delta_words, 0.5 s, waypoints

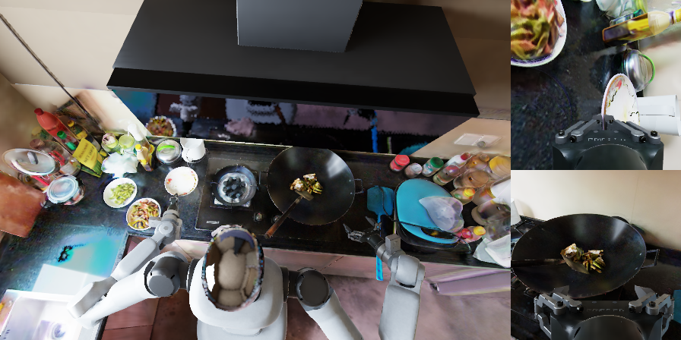R 442 1108 354, -26 58 77, 95 1 32, 102. L -384 1305 549, -11 55 83, 11 -82 56, 4. Camera 1394, 2 88 47, 100 -2 0

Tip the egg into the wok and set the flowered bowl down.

L left 48 down 58 away 29 ccw 6 close 4
